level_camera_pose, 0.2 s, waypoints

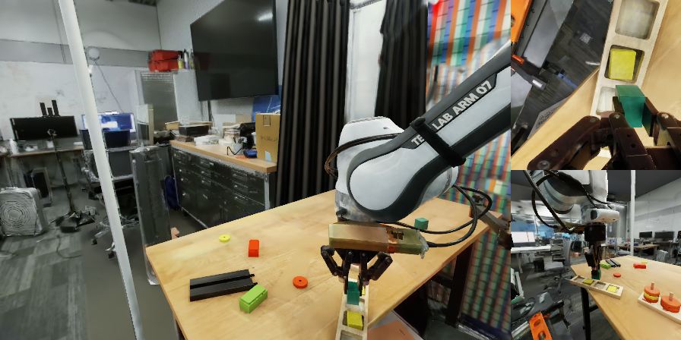R 191 372 455, 0 100 0, -97 0 22, 24. Camera 436, -1 24 97, 100 3 0
R548593364500600500403500522024

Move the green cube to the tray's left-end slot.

R541592348500600500408500538000
